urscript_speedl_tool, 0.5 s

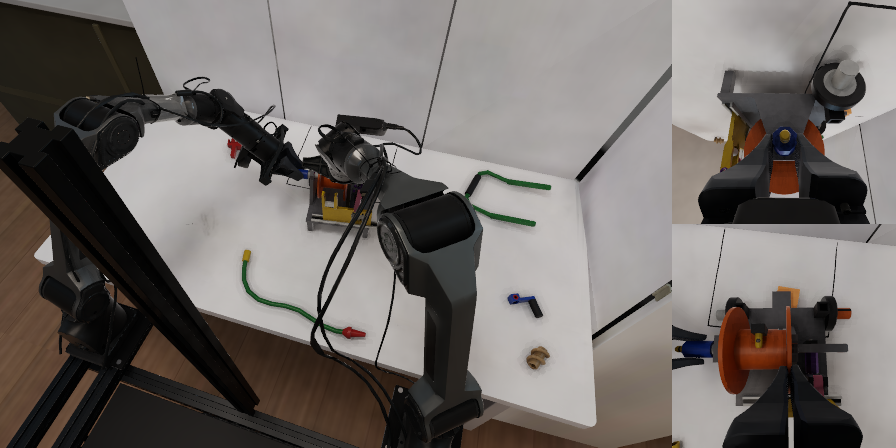R 21 649 582, 7 87 49, 99 1 -15, 3. L -85 689 627, 70 70 -11, 16 0 99, 20. Camera 799, 0 82 57, 100 0 0

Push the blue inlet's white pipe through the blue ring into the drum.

speedl(in_tool([0.002, 0.002, -0.001, -0.01, 0.01, 0.00]), a=5) # right
rq_move(255) # right
speedl(in_tool([-0.010, 0.000, 0.011, 0.00, 0.00, 0.00]), a=5) # left
rq_move(255) # left
